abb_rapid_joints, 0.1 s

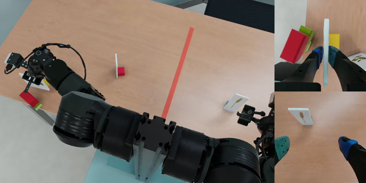R joints -24 36 25 119 43 -1 -61, 255 -292 221, 64 -2 -77, -3 -100 0, 74. L joints -27 -15 -67 69 23 28 63, 161 509 134, -8 51 -86, 100 9 -5, 5. Camera -108 -5 970, 38 13 -92, 33 -95 0
T_ROB_R: MoveAbsJ [-24.2,35.7,25.2,119.1,43.1,-1.0,-61.3], vmax, fine, tool0;
T_ROB_R: g_MoveTo 73.8;
T_ROB_L: MoveAbsJ [-27.3,-15.3,-67.1,68.7,22.6,27.5,63.3], vmax, fine, tool0;
T_ROB_L: g_MoveTo 4.8;

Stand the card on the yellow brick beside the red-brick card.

T_ROB_R: g_MoveTo 74.3;
T_ROB_L: MoveAbsJ [-30.0,-15.1,-61.5,79.3,28.8,24.3,76.1], vmax, fine, tool0;
T_ROB_L: g_MoveTo 0.0;
